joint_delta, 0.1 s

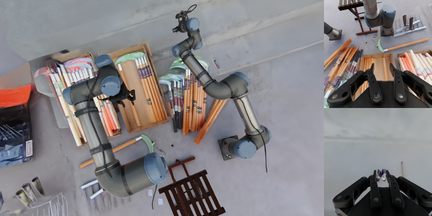R joints -72 -157 -28 -48 85 6, 1017 -185 243, 60 11 -79, 17 -98 -1, 33. L joints -82 -99 -75 -124 90 190, 438 291 433, -46 -7 -88, 1 100 -9, 51. Camera 193 140 1295, 20 -4 -98, -24 -97 -1

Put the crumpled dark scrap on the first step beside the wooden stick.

R500500500500500500528 L500500500500500500499
